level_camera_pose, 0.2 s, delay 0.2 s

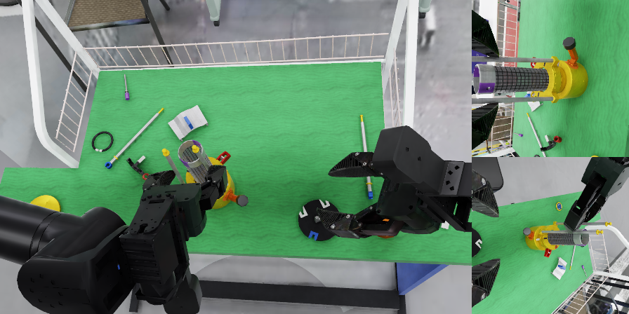R 26 650 215, -70 65 29, 38 0 93, 57. L -185 676 278, -3 70 71, -100 0 -4, 61. Camera 874, -15 91 39, 99 16 0
R506662304430565529538500593057 L454669320497570571400500496061

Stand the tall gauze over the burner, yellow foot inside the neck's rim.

L454671320494570572400500491021
